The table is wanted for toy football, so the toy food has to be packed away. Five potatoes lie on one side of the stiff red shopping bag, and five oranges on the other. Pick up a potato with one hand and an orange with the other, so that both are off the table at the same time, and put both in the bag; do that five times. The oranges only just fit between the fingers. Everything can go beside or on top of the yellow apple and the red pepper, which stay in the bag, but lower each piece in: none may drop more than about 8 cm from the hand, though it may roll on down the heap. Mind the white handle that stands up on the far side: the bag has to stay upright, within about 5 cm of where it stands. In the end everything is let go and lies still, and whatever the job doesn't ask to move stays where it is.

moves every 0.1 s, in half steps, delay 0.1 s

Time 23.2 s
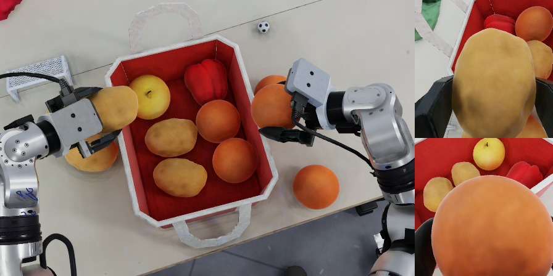C572 R512695320416552514526517595073e566683277 L466693327562554557541539418063e440678257

R387526415483466504490 L598556549478492518490
R397544419482468500490 L585566541480492518490
R420556436484474497490 L557570529482492517490
R438560448486478497490 L541566521486494516490
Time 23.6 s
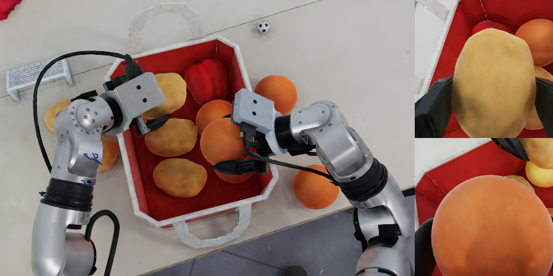C572 R494701306414551493508527596073e559688279 L483704334556565551542530414063e450679266

R464556470490486498490 L522552513493494513490
R477552483494492499490 L516540510497498512490
R489530494 L509518506500500508490
R493512496 L509508504501504506490
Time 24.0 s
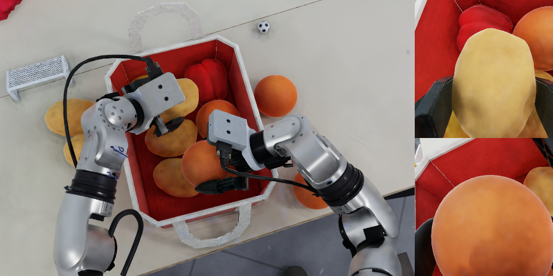C572 R490709303415552486504531595073e555691278 L484712335552570550545527415063e455680269

R495502497 L508498502503504505490
R495502497 L510496502503504505490
R495502497 L512492501503506505490
R495500497 L512492503503506505490
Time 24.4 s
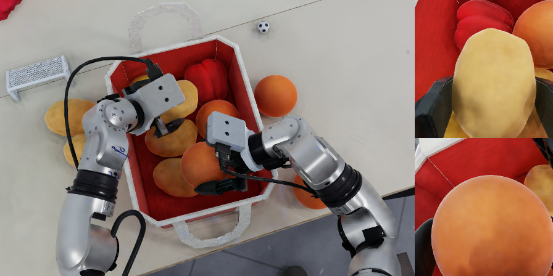C572 R489710302415551486503531595073e555692278 L484714335551570550545527415063e455680269

L510492502503504505490
L506494501
L502496500
hold
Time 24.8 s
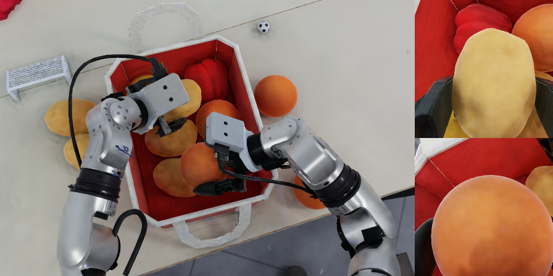C572 R489710302415551486503531595073e555692278 L485713336551571549543529414063e456680269

hold
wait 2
R500498500500500500514 L500498500500500500519
R500496500500500500510 L500496500500500500519
R519472508502504498508 L487472493501504504516
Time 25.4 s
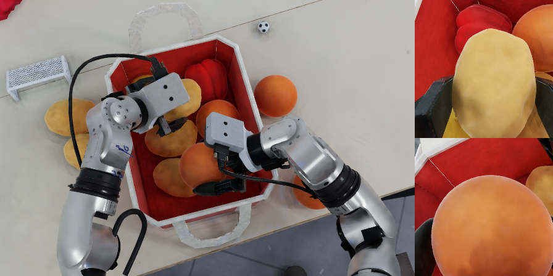C572 R489710302415551486503531595081e556691278 L485712336551571550543529415078e454679269

R537448516506510499500 L472450486503506507500
R572432538513520499500 L442428473506510511500
R593430551516526499500 L426422464506514511500
R613450565519532498500 L406436453505516515500
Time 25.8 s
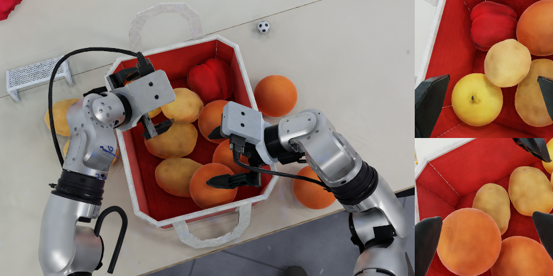C572 R500701308416554498513524596081e561688277 L475701332547573550538535414080e448675266

R620470571519532496500 L399456446505518515500
R621494577522534492500 L394492439504520519500
R623512584523536487500 L395518435502520521500
R612536581522536482500 L413546437499520524500
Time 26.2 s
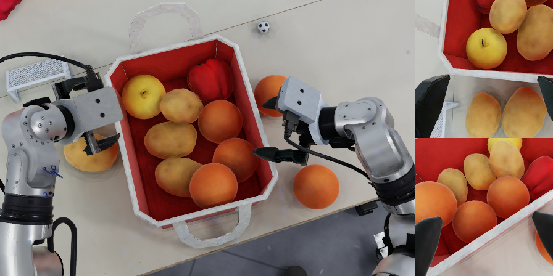C572 R520700320420557519532513594081e570684273 L455698322542578547525540412080e438672258

R602550579523536480500 L424558443498518526500
R574560567519532479500 L444566455499516524500
R553562558516528481500 L458566467499514522500
R528554543512522484500 L474558480499510516500
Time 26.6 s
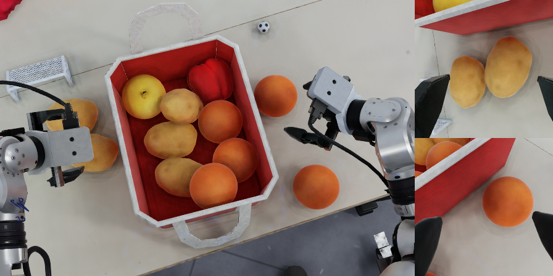C572 R533710332432562539549499587081e572686271 L445709313535584542509542409080e434674251

R516548530509518488500 L480548488499506514500
R511526517506510493500 L487530493500502508500
R509512508503506495500 L493518494
R509502504 L497508497
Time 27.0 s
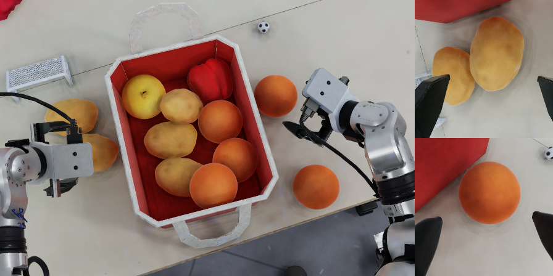C572 R534716335438563546555494583081e570689271 L442715312530586541503542409080e433676250

R507500504 L495504497
R506500501 L495504497
R506500501 L495504497
R506500501 L496502499
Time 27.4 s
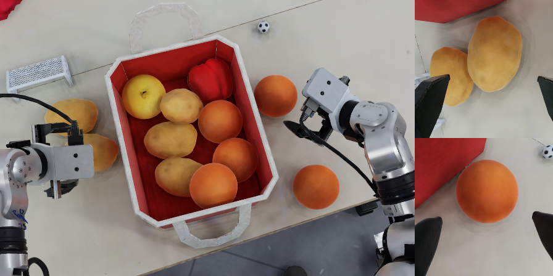C572 R534716336438564546555493583081e570689271 L442715312530586540503542409080e433676249

R504500501
hold
hold
hold
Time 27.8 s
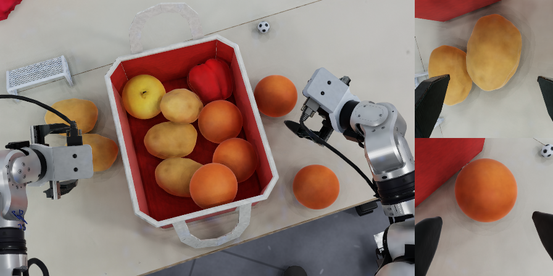C572 R535716336439564546556493583081e570689271 L442715312530586541503542409080e434676250

hold
R487516514 L506518509496500499500
R472534527 L511534517492502500500
R460546534 L514548519489504502500
R458550532 L513552517491504504500
R463546529 L510548512493502505500
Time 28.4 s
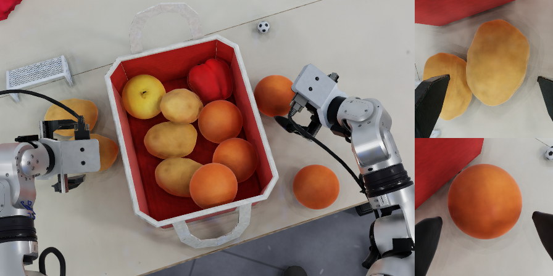C572 R530721340439564547556493582081e565690274 L444721315532587538503539408080e437678254

R466542525 L508540512
R472532518 L506530509
R474524515 L509524508
R481512510 L505516505500502502492
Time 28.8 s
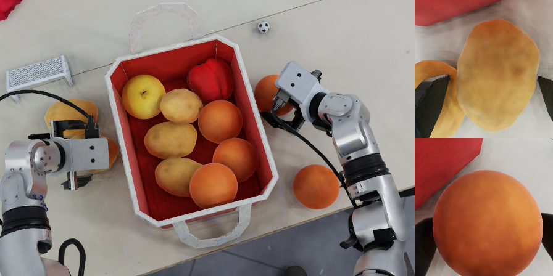C572 R525728345440564547557493582081e558690277 L446728317531588536503537407080e440681258

R485506505 L505510503500502502492
R489502502500496500460 L503504503500504502460
R488498499500496500460 L504500501500504502460
R488494499500496500460 L504496501500504502460
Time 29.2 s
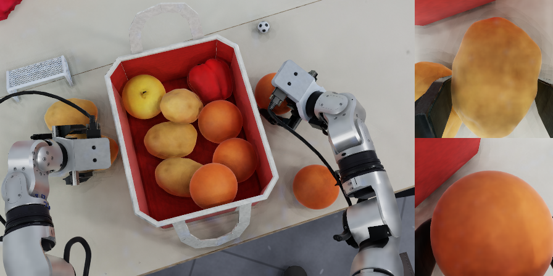C572 R525729346440565547557493582073e557690278 L446729317531588536504537407064e441681259

R486488497500496500460 L504492499500504502460
R498466500502494502460 L500462498501500496460
R506444501502492502460 L498432498500496490460
R513412505501490504490 L502388498507490479490
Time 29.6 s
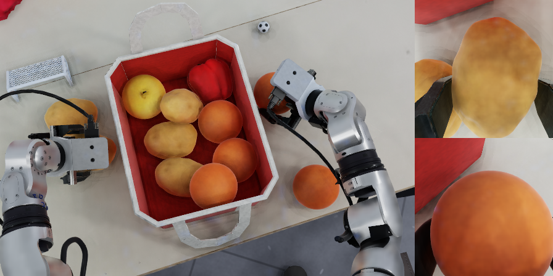C572 R526726345440566546555492583073e558688279 L444724316531588537505537407064e439679257

R507386508500488508490 L512362503510488471490
R487372505500488508490 L532356503513484466490
R469376502498488508490 L558362504514484462490
R434400492496488507490 L585394502509486465490
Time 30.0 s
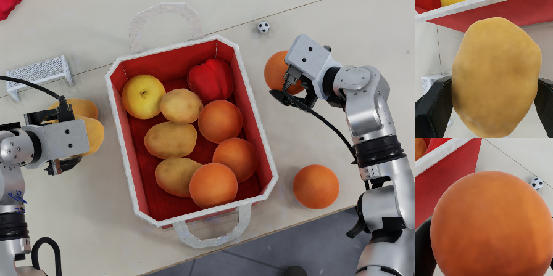C572 R525705347435563543550493586073e559681282 L447701317540579547522541412064e435673254

R411424485497490505490 L604416502504488470490
R389464476495492503490 L623456498497490475490
R379488474496494501490 L633482491490492479490
R390516477 L622532483483498482490
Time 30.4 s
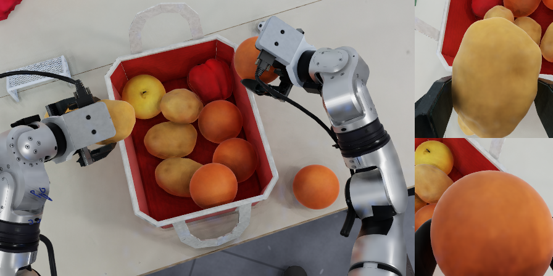C572 R507696344431562538545496589073e552677286 L466691318549571550534537414064e435673254

R404528482 L603566479481498486490
R431540489500500500490 L563586481482500488490
R449548491 L538586484488500491490
R474544498 L514568493495500495490
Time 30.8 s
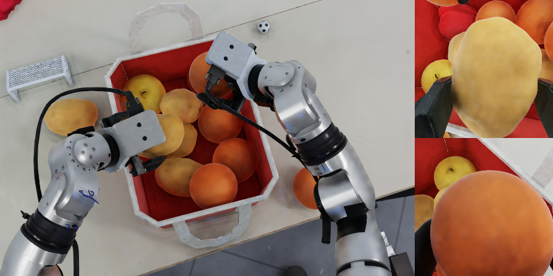C572 R495702341431562536545497589073e544680286 L479702315554572544538525411064e438678256

R482536498 L509552496
R491518502 L506524501
R492506500 L506510499
R494498501 L506500501
